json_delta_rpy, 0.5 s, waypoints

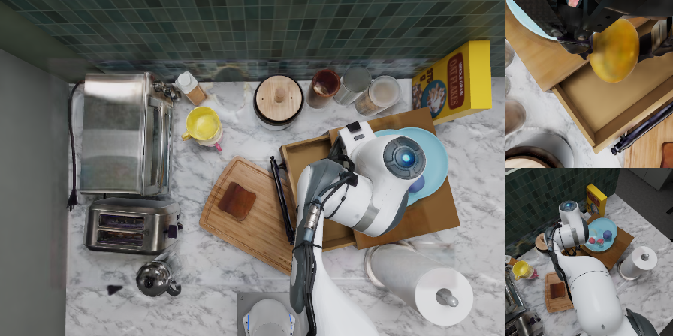R 536 -193 244, 0 1 -100, -91 42 1, 55. Camera 507 31 1070, 4 2 -100, -1 -100 -2

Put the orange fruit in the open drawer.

{"arm": {"position": {"x": -17.6, "y": 39.8, "z": -100.0}, "rotation": {"roll": -0.5, "pitch": -0.5, "yaw": 0.4}, "grip": 0.19}}
